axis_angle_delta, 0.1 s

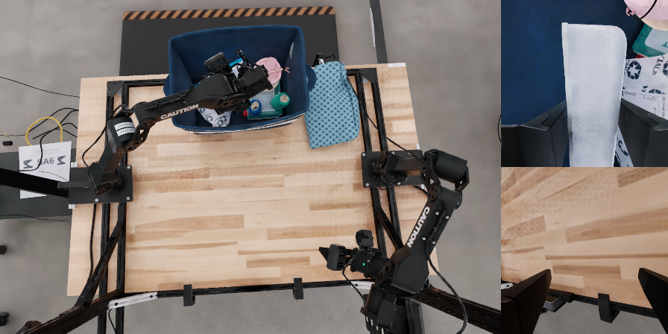R -251 -231 159, 24 53 -81, -13 -81 -57, 79. L 291 44 175, 72 4 -69, -61 -43 -66, 34. Camera -167 -6 1041, 19 -1 -98, -6 -100 0

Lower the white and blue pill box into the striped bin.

right position: 0.0 0.0 0.0; rotation: -0.13 -0.93 -0.34 0.1; gripper: 8.0
left position: 0.6 0.2 -1.3; rotation: 0.97 -0.25 0.05 0.2; gripper: 0.0
